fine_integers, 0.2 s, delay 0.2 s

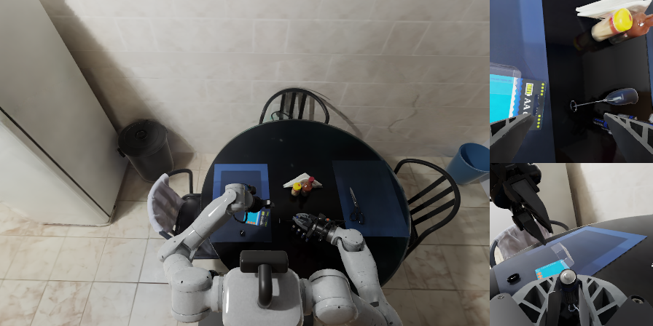R 383 -186 118, 53 82 -20, 80 -56 -20, 14. L 423 -40 126, 21 -53 -82, -7 -85 53, 67. Camera -139 45 1331, 56 1 -83, 2 -100 0
38277,-18621,11787,-18436,-7714,-13402,1354,42262,-4010,12639,25631,-128,3044,6721

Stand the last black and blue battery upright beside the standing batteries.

37579,-24678,10587,-19679,-8641,-12920,824,44962,-1938,11486,28180,-1160,1078,6794
